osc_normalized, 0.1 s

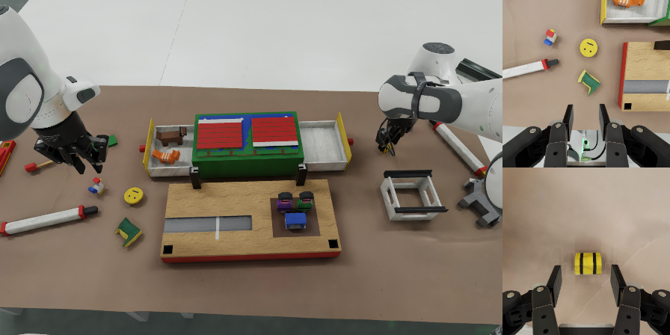R 659 -420 33, -2 0 -100, 54 -84 -1, 53. L 379 349 264, 0 0 -100, 7 -100 0, 34. Camera -2 -10 827, 57 2 -82, 4 -100 0

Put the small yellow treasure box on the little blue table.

[-0.002, 0.000, -0.017, 0.000, 0.000, 0.000, -0.23, 0.000, 0.000, 0.000, 0.000, 0.000, 0.000, 0.23]
